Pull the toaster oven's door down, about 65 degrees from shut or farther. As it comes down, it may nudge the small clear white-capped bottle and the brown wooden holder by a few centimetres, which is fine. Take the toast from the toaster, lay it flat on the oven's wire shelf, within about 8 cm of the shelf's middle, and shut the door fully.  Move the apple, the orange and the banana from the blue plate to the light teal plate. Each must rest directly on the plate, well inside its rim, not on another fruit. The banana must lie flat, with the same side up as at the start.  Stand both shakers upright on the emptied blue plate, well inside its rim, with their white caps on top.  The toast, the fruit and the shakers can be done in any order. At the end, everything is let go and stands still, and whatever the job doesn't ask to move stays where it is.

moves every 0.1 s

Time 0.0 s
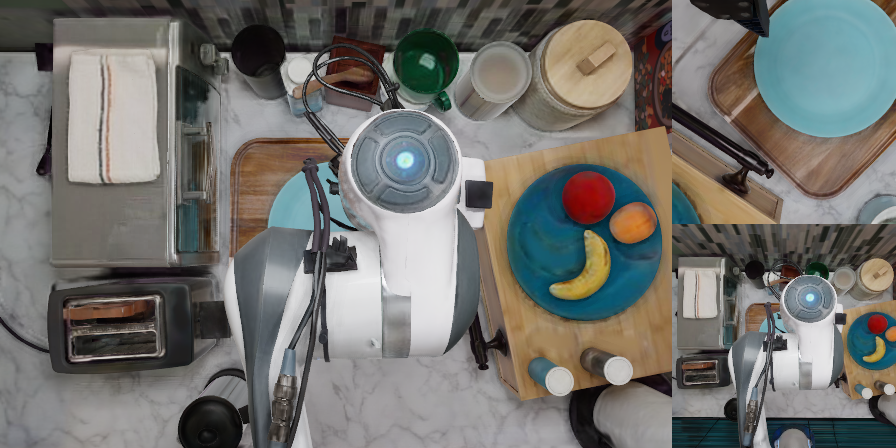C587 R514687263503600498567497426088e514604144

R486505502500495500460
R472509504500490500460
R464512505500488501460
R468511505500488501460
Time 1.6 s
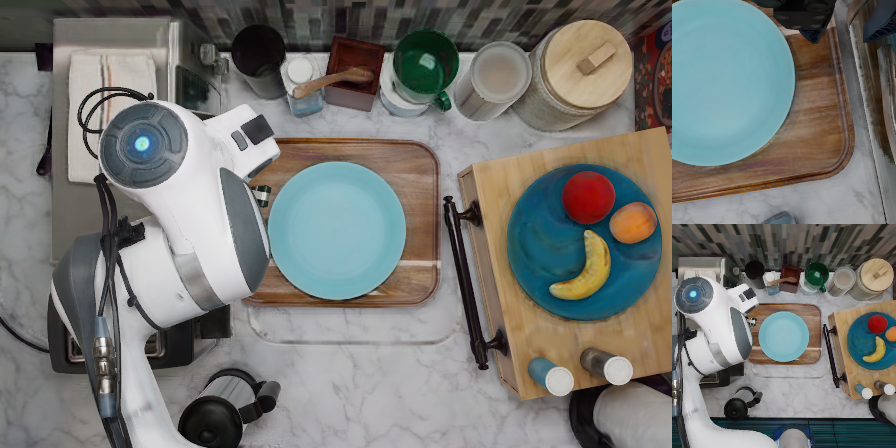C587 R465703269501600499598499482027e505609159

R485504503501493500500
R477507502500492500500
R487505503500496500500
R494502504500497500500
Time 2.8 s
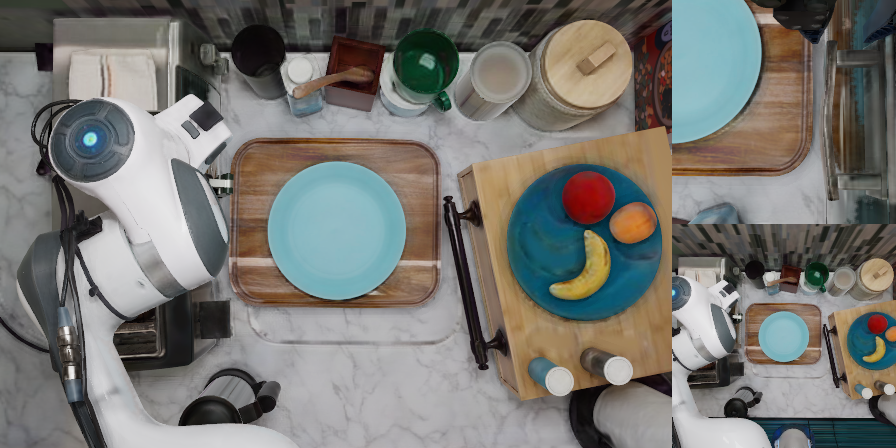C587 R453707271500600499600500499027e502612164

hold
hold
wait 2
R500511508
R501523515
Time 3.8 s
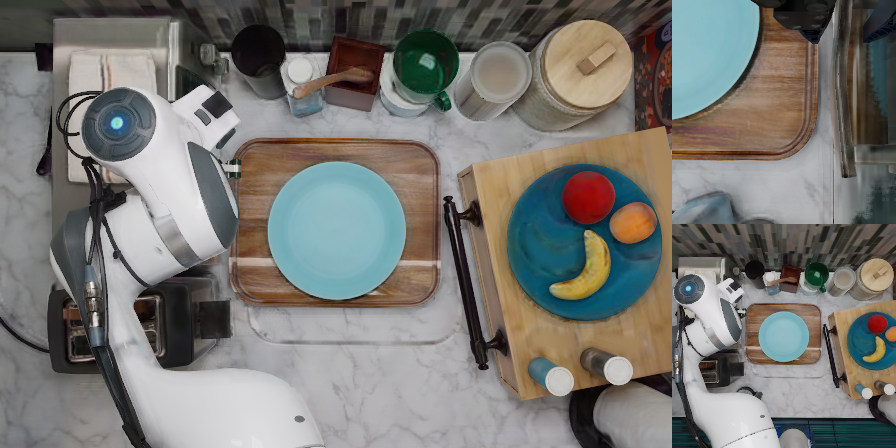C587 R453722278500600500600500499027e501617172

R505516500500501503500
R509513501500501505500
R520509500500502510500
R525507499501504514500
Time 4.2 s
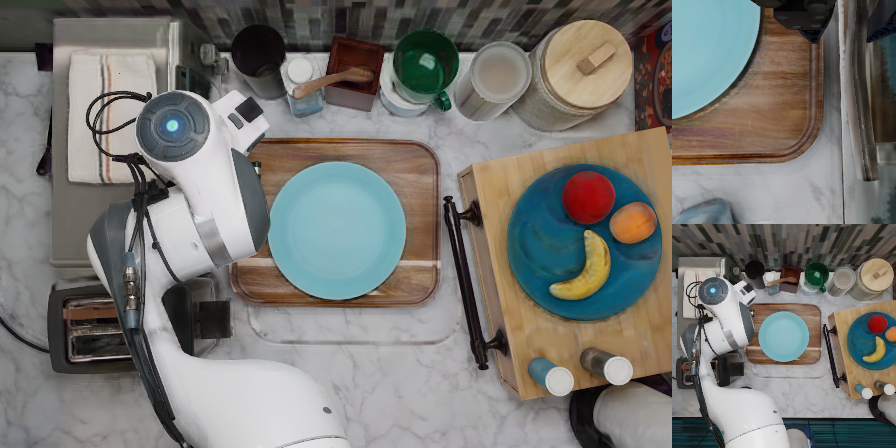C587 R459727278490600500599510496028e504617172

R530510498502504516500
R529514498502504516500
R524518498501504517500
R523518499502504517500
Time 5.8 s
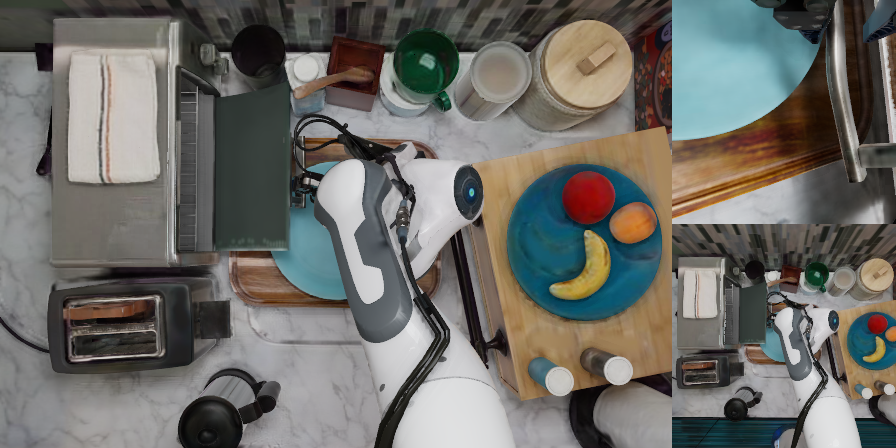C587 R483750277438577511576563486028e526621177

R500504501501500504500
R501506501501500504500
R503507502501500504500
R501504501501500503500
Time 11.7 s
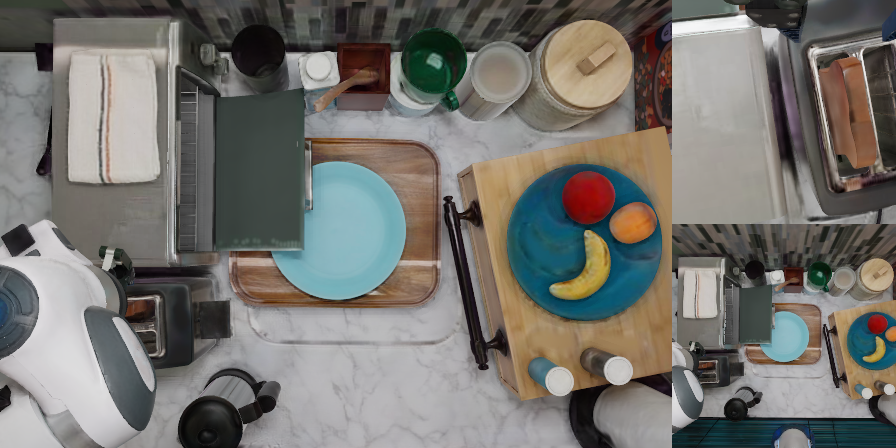C587 R430698233489599493515509599050e502604139

R485494493504491495500
R492497496502495497500
R494496496501496498500
R495495497501496498500
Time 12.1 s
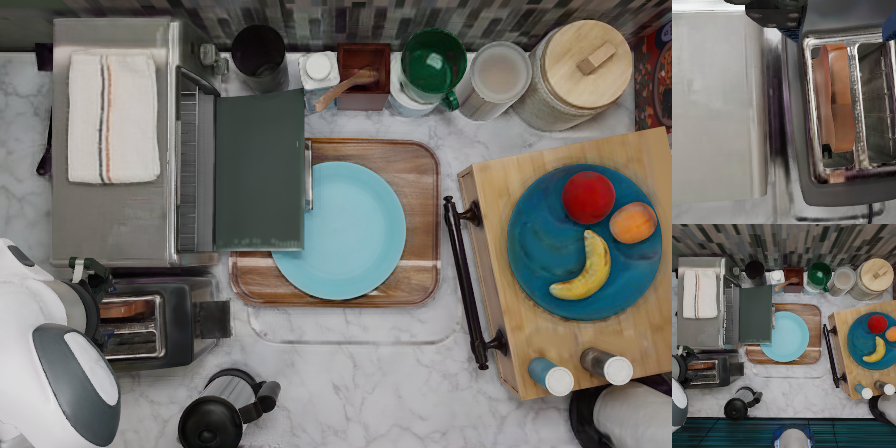C587 R426696230495600496505504600050e501604140

R492495496502495497500
R493497496502496497500
R495497497501497498500
R496497498501497499500
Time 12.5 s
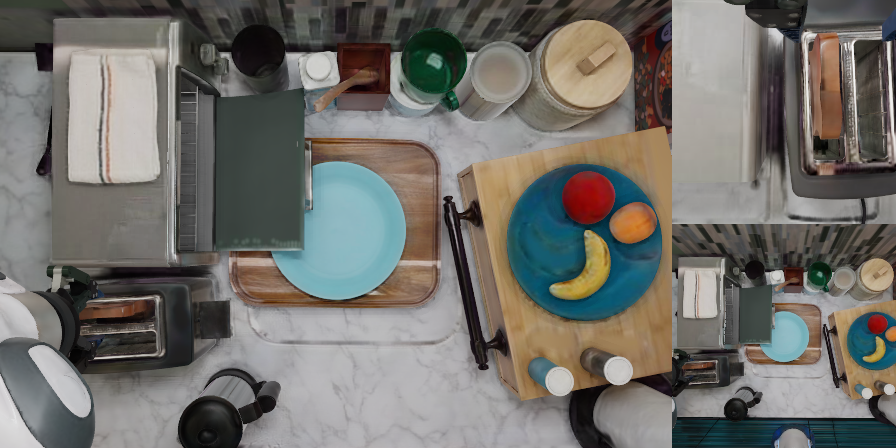C587 R422694229498600498498502600050e500604140

R495496497501497499500
R495497496501497498500
R497498498
hold
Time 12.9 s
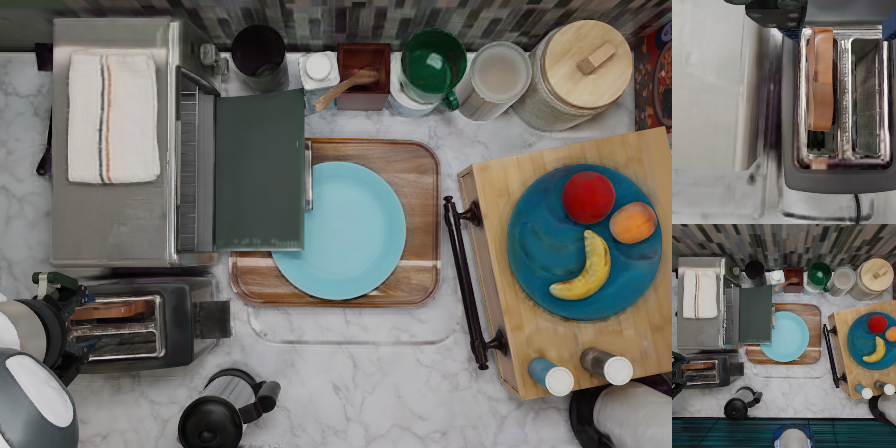C587 R421693228500600499495500600050e500604140

hold
hold
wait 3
R495512501
R489522502
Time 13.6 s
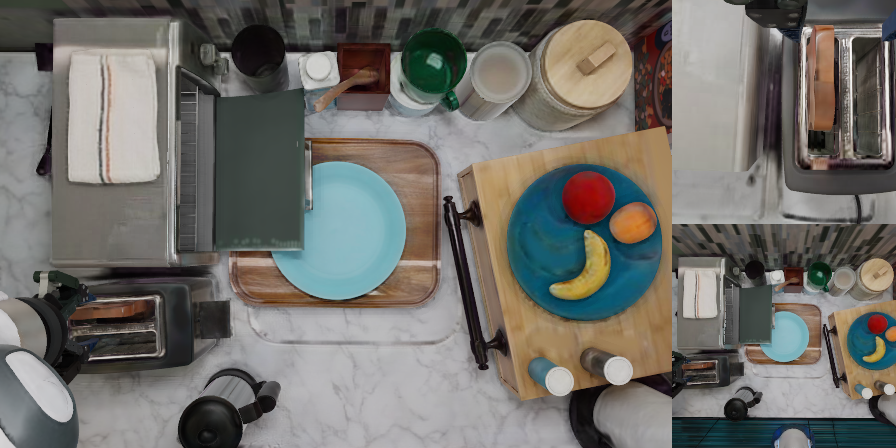C587 R420695228500600499495501600050e500604141

R490520503
R495516503501501501500
R497513502
R496518500
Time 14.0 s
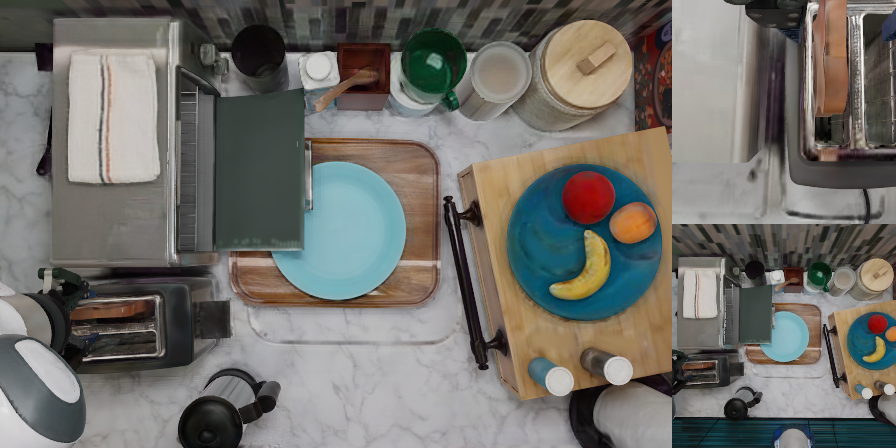C587 R417703228500600500496500600050e500605145

R497513502
R499508502
R500507501
R499509501
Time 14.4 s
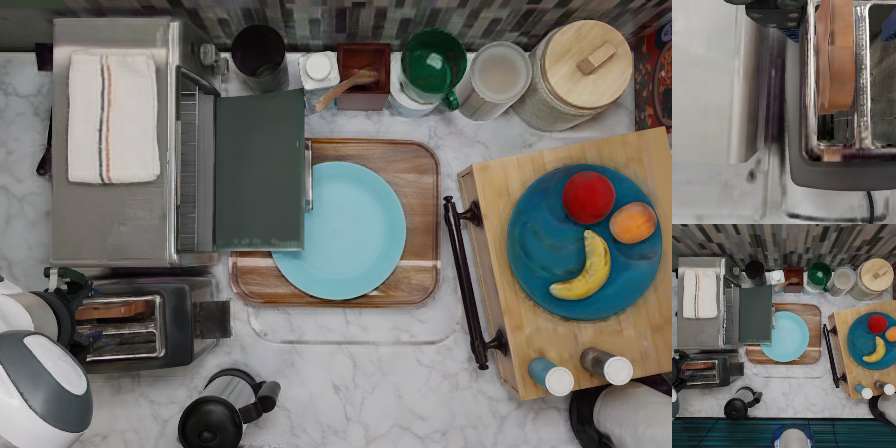C587 R417706229500600500496500600050e500606147

R499509501
R499508501
R500508500
R499507501
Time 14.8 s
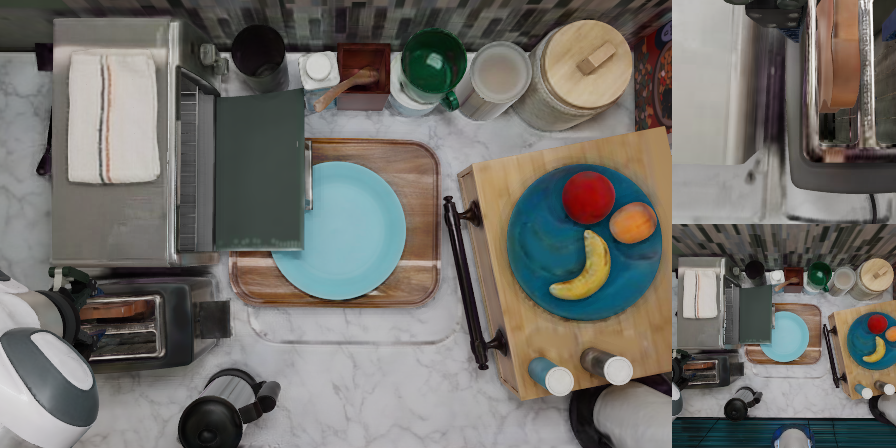C587 R417709229500600500496500600050e500606148

R499504501500500500460
R499501501500500500460
R500500501500500500460
R500500500500500500463
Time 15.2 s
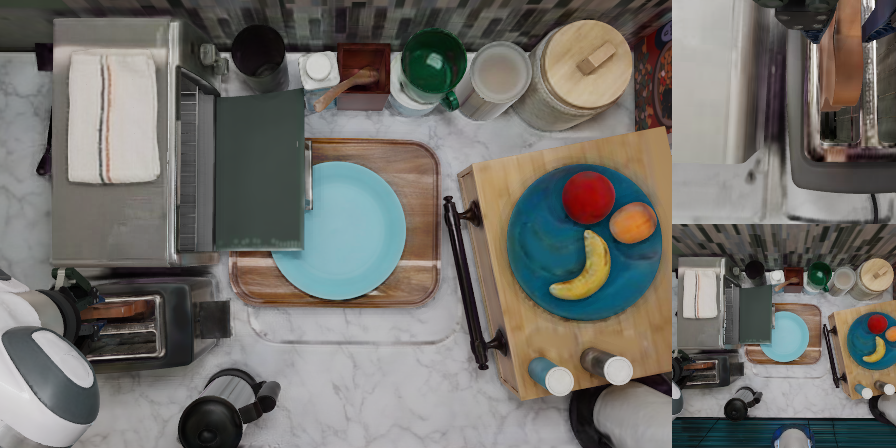C587 R417710229500600500496500600021e500606148

R500500500500500500474
R500500500500500500483
R500500500500500500483
R500500500500500500483
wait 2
R500481500
R501462500500501500490
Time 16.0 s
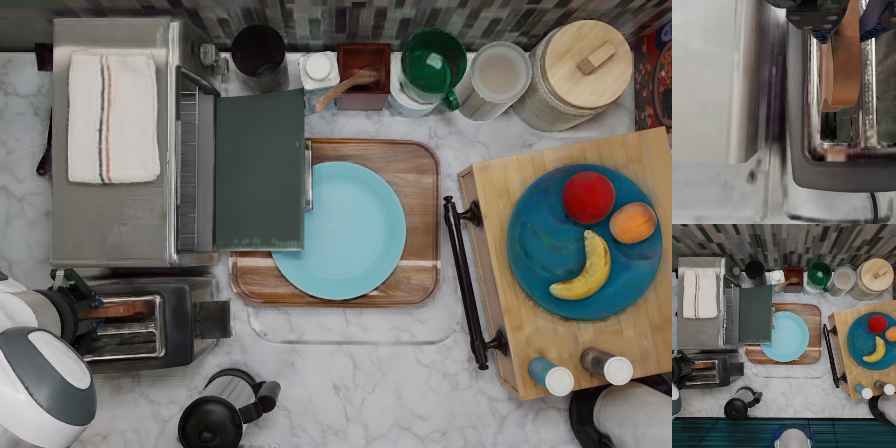C587 R417709229500600500496500600017e499606148

R505454501496507505490
R509463500492512509490
R518476506490514512490
R522478506491513511490
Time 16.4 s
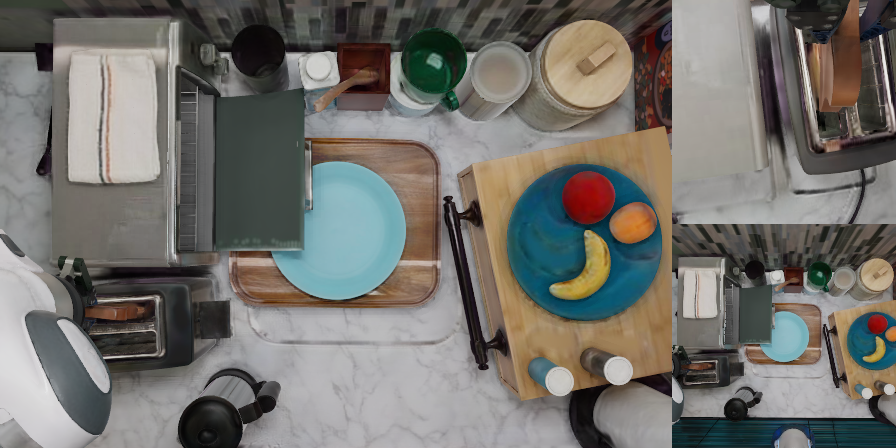C587 R422691231486599491514511598017e502604142

R526482506492513511490
R528487507492513511490
R529494510492513511490
R530495511492513511490
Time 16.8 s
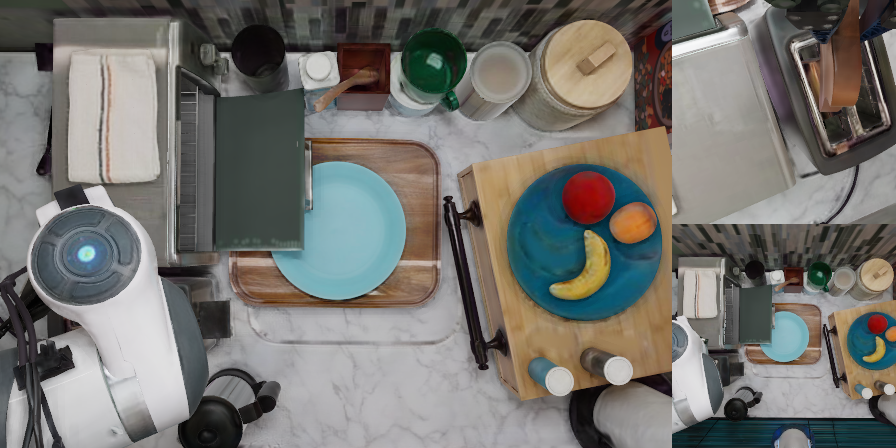C587 R434686235469594484531526591017e504603139

R529498511492514511490
R530500511492514511490
R529505512492513511490
R528506512492513511490
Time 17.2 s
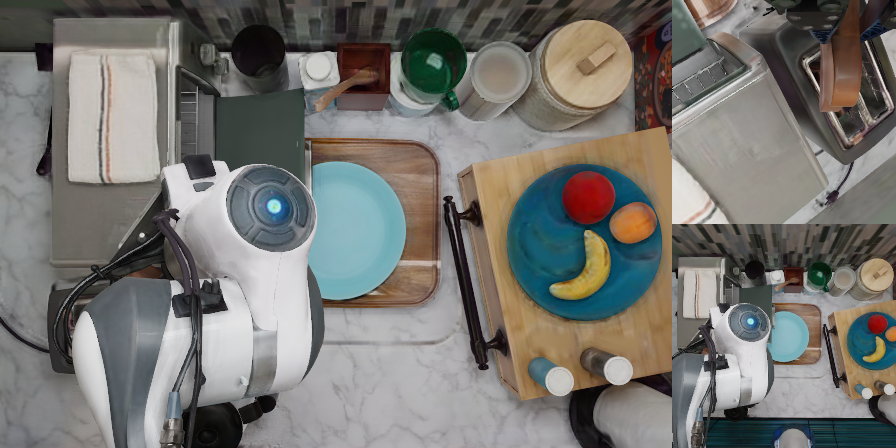C587 R447687241451585481544543579017e508603140

R527509514492513511490
R526511514492514511490
R524514515492514511490
R523515515493514511490
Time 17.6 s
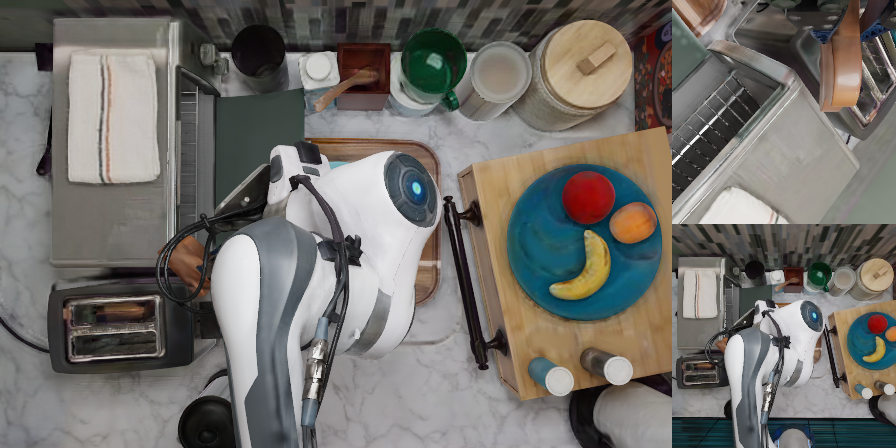C587 R459692247435574483552560561017e512604145

R521517516493513511490
R520519516493514511490
R517523517493514511490
R516524518493514511490
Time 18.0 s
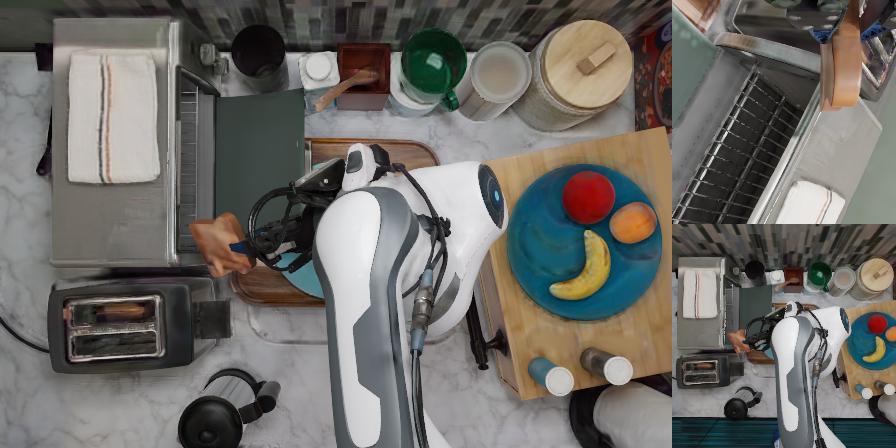C587 R467702253421561491552574542017e518607152

R512525517493514511490
R510526518493514511490
R505528517493514511490
R502528517493514511490
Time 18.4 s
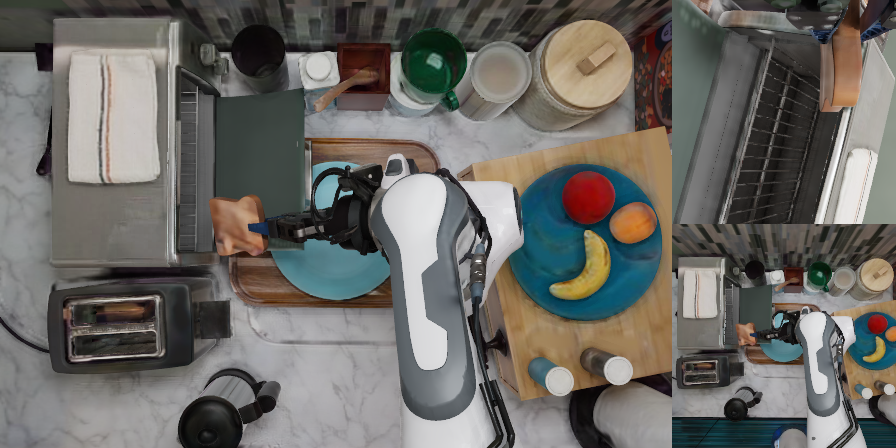C587 R471713260412547502546586522017e524611162

R498529517493515510490
R495528516493515510490
R487527515493514510490
R483526514493514511490
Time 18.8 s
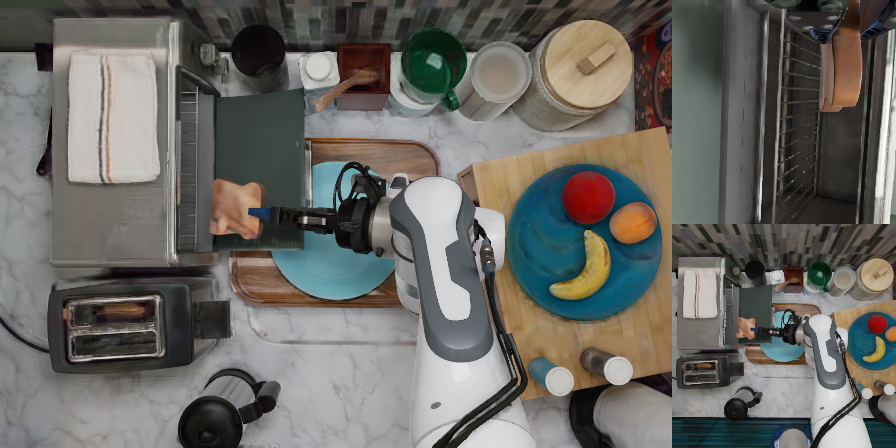C587 R468726266407534516534594502017e527617170

R477521513494513509490
R474516511495511507490
R469509511498506503490
R469507511
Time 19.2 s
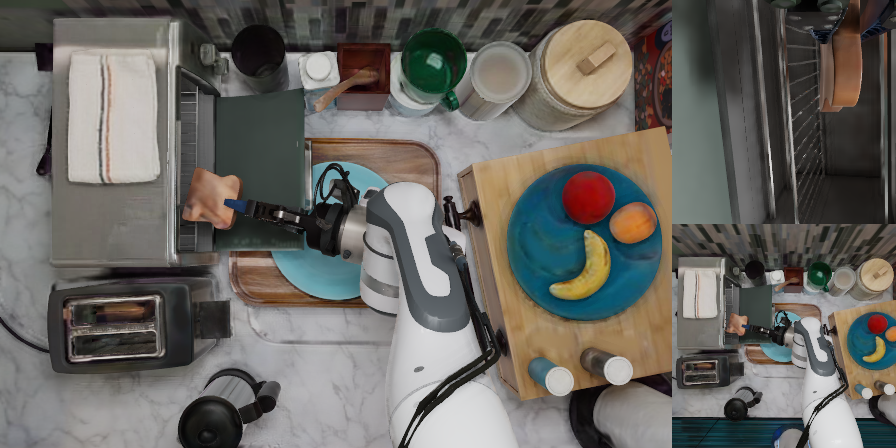C587 R456732270407527525526596492017e527621176

R482503509
R486502508
R486502507
R481504507
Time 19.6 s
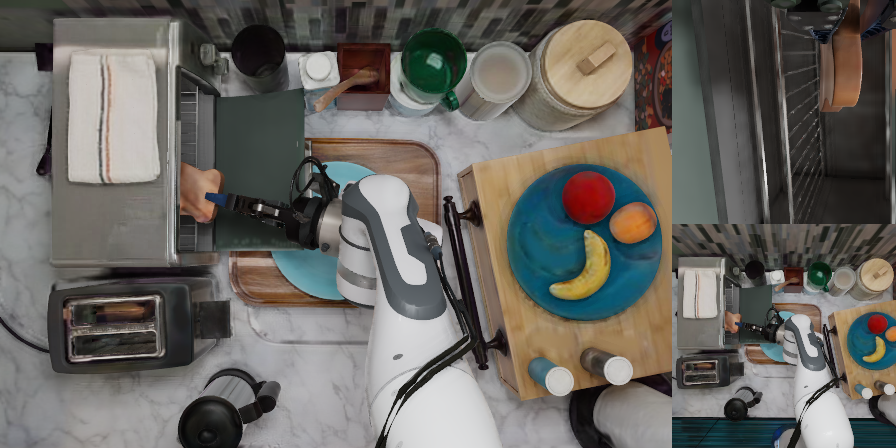C587 R448734272407527525526596492017e525623179

R485504506
R493503505
R496504504
R494506503
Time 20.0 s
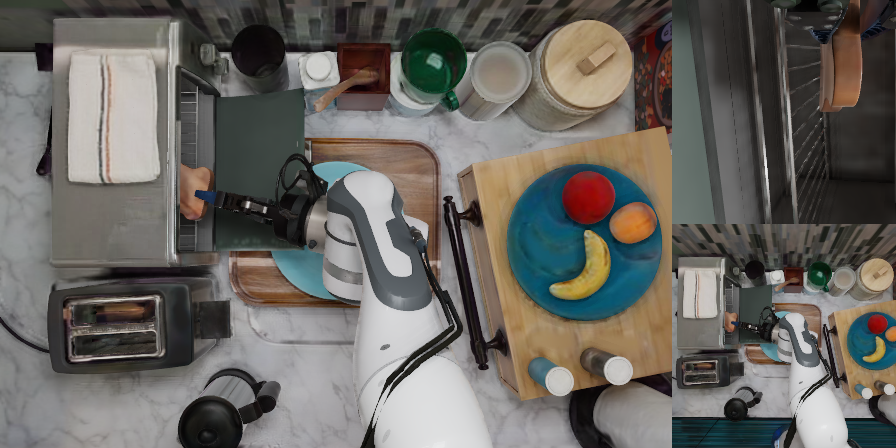C587 R445735273407528525526596492017e524624181

R494505504
R495504504
R496504504
R495504503
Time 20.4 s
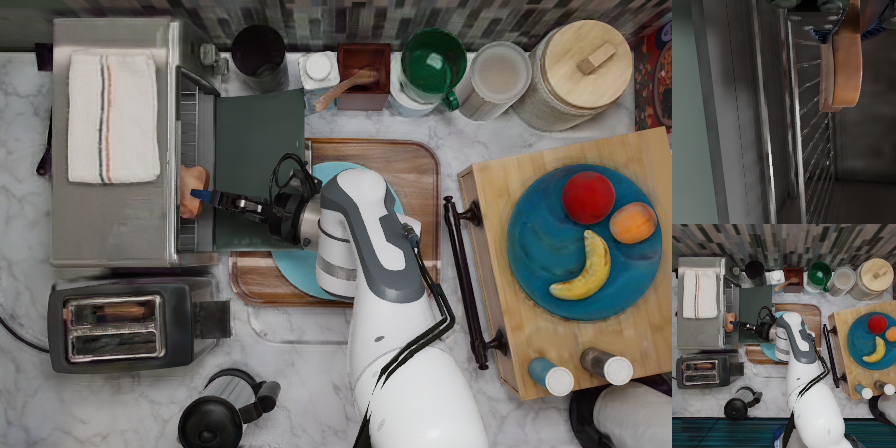C587 R442738274407528525526596492017e523626183

R496502503
R499500502
R501499502
R501499502
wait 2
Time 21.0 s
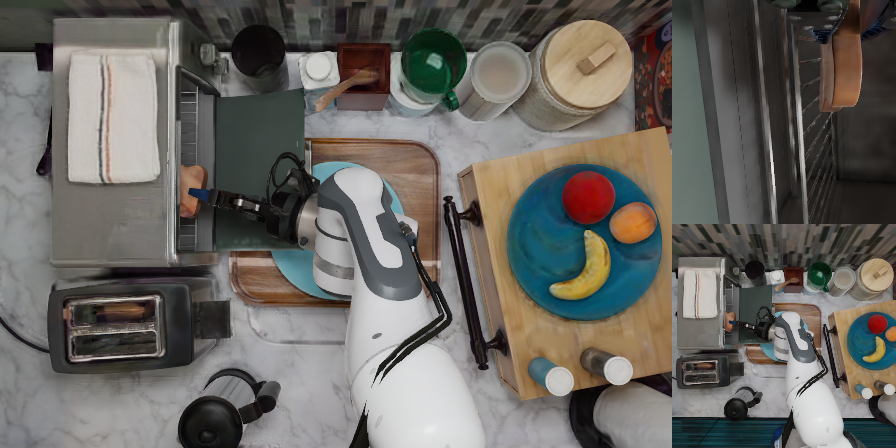C587 R442738275407528525526596492017e523626183

hold
hold
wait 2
R499500500500500500540
R499501500500500500540
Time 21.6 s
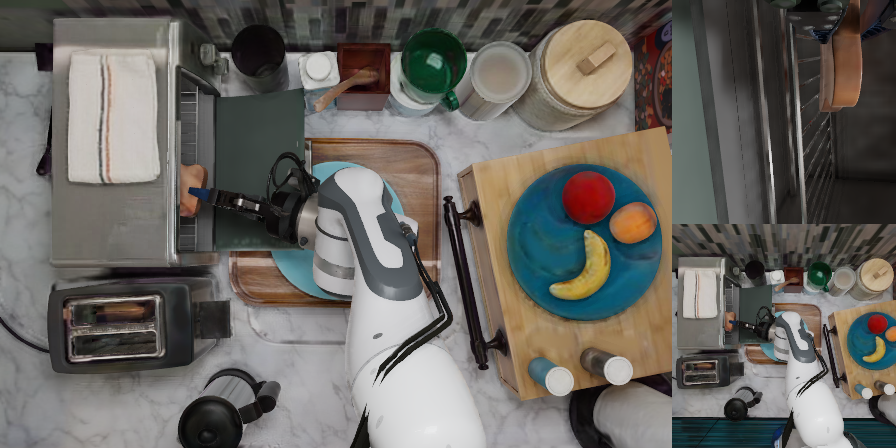C587 R442738275407527526526596492018e523626183

R498502500500500500540
R498502501500500499540
R497501501500500499540
R497501501499500499535
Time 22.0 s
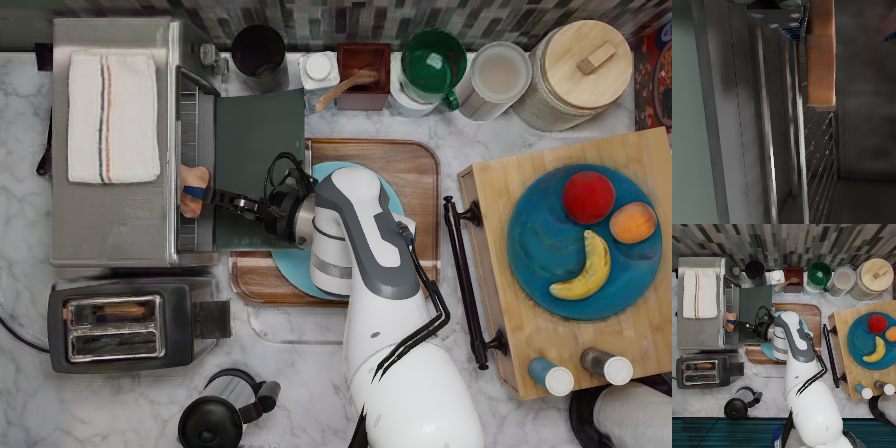C587 R441739275408528526527596492053e523627184

R498501500499500499525
R499501501500500499515
R512501497499500496506
R526501492498500493500
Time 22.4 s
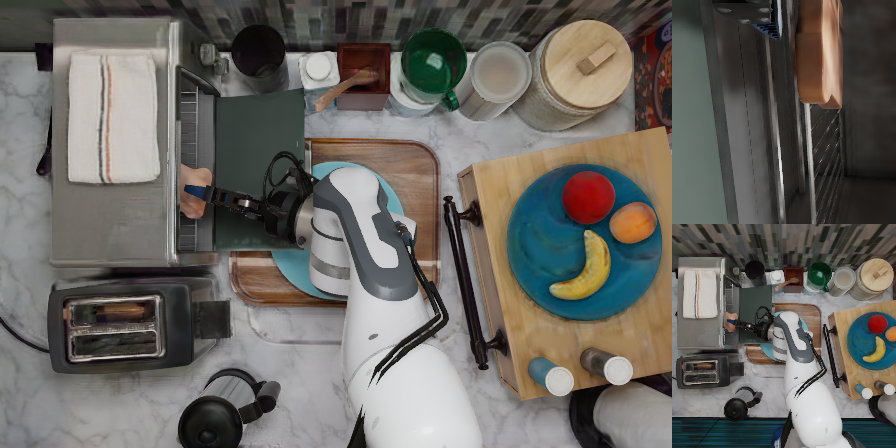C587 R442740275408530526529595492074e523626183

R526499491497499492460
R516499493498499494460
R504505497498499496460
R501507497499500497460
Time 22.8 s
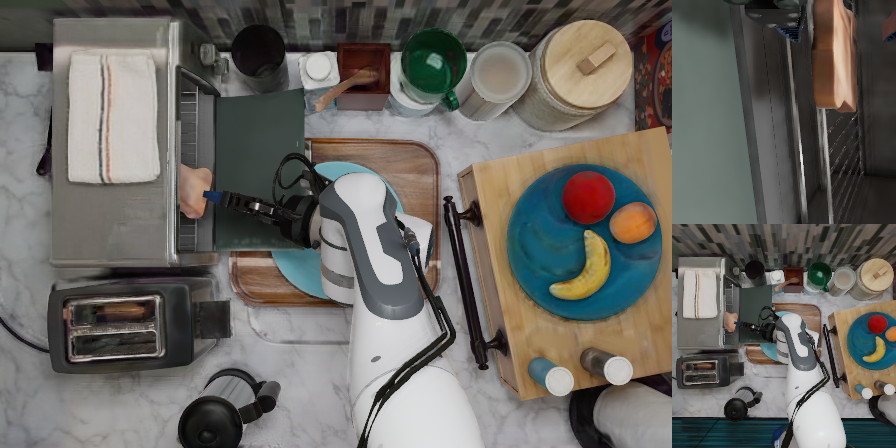C587 R450740273411539525538592489045e522622179

R501505499499500498460
R501505499499500498460
R501505499499499498470
R501506499499499498480
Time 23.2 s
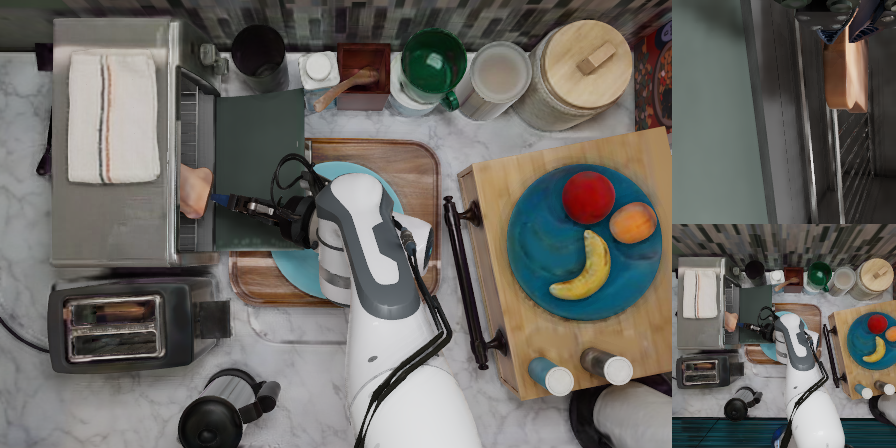C587 R450742272412541524540591489005e522622179

R495503502499500499491
R489502503
R482500505
R479501506
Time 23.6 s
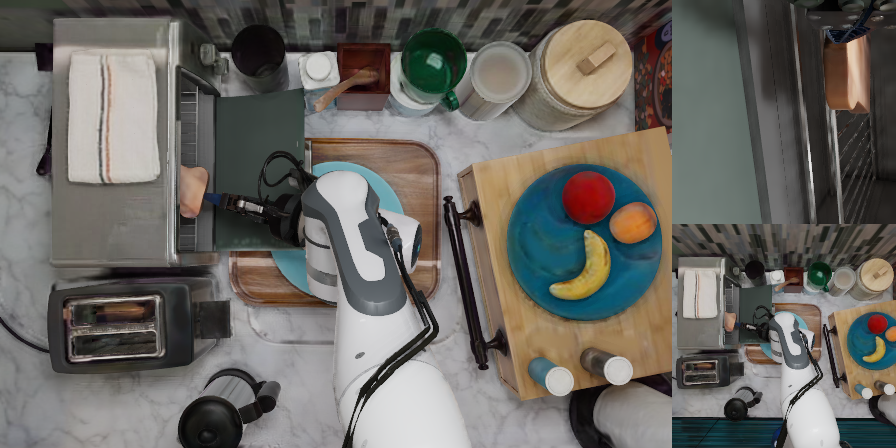C587 R445742274412542524540591488000e520623180

R479501508
R481501507
R485501505
R492500503
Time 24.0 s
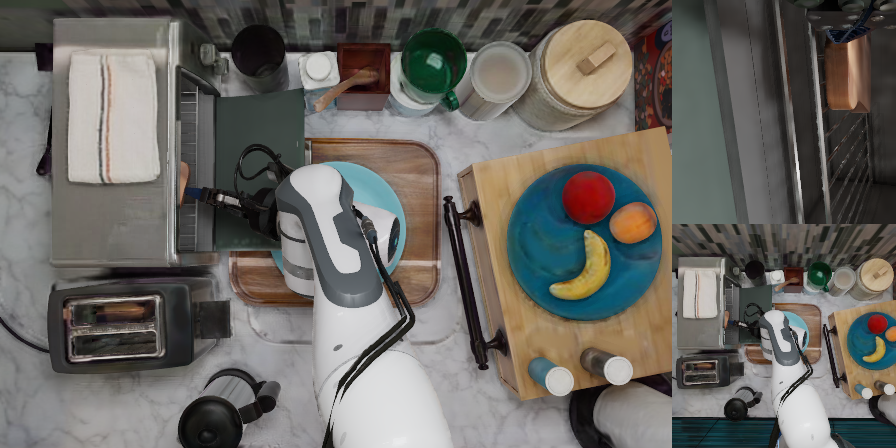C587 R438742276413542524540591488000e518625182

R494500503
R493500503
R491501503
R492501502
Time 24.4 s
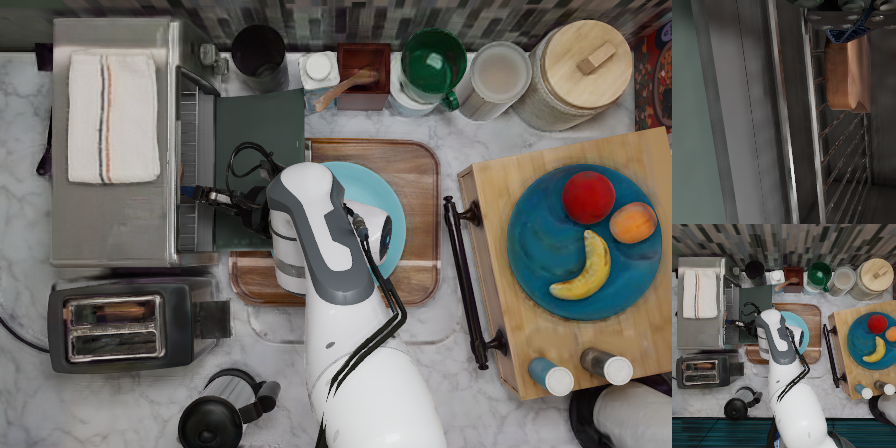C587 R435742276413542524540591488000e517625183

R493500503
R493500503
R493501502
R497501501
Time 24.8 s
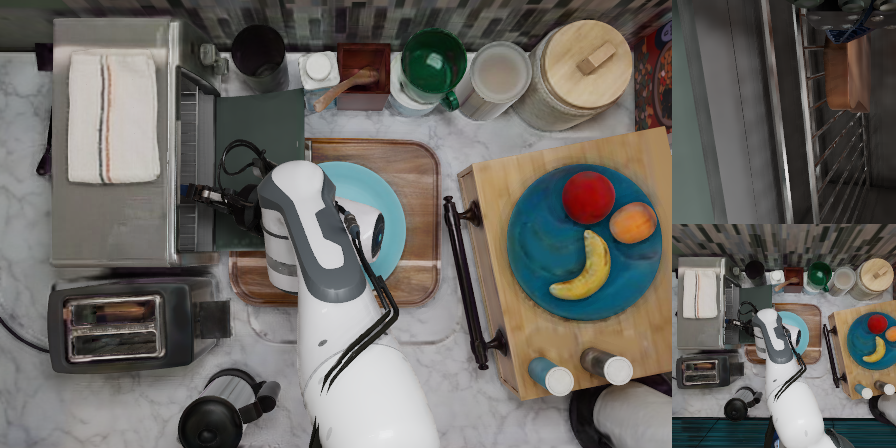C587 R433742277413542524540591488000e516626184

hold
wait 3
R513497497
R526494493500499498500
R535490489
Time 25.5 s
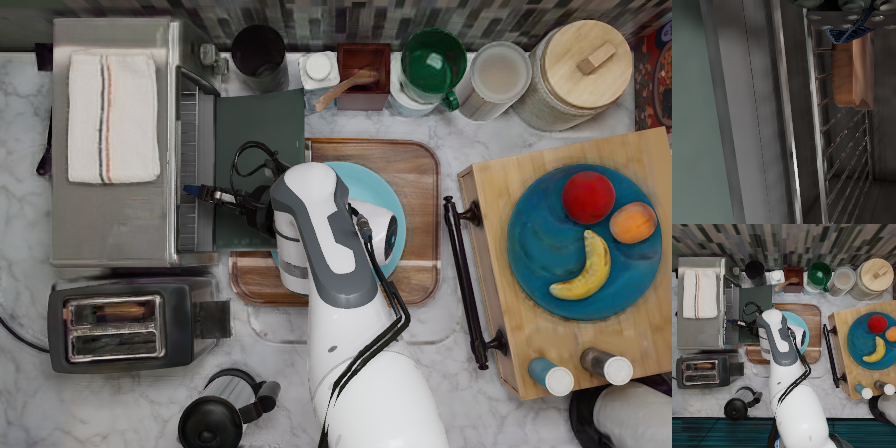C587 R440741276413543525542590489000e517624181

R533489488499499499500
R530493488499500498500
R530494488
R531493488499499497500
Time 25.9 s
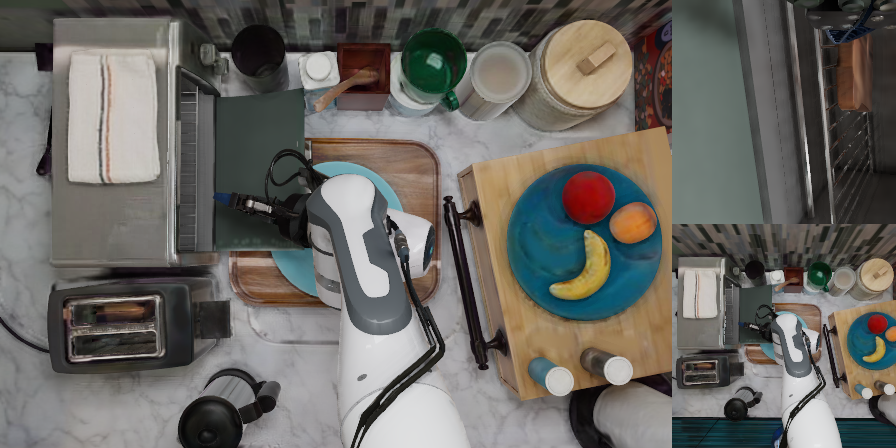C587 R451738273414545525544589488000e520619176

R532495488498499496500
R532496490498499495500
R531497488498499495500
R532498488498500495500
